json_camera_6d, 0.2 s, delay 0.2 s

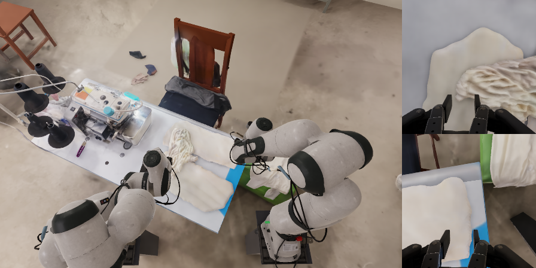R 224 98 1311, -9 39 91, 84 53 -15, 38. L -167 203 1263, 5 31 95, 28 -92 28, 38. Camera 1288, -2 -46 -89
{"right": {"position": [0.224, 0.098, 1.311], "rotation": [0.543, -0.751, 0.376, 0.835, 0.530, -0.147], "gripper": 0.038}, "left": {"position": [-0.167, 0.203, 1.263], "rotation": [-0.959, -0.252, 0.131, 0.280, -0.917, 0.283], "gripper": 0.038}}

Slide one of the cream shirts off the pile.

{"right": {"position": [0.228, 0.114, 1.339], "rotation": [0.537, -0.753, 0.380, 0.839, 0.524, -0.148], "gripper": 0.038}, "left": {"position": [-0.166, 0.219, 1.287], "rotation": [-0.947, -0.281, 0.158, 0.316, -0.904, 0.288], "gripper": 0.038}}
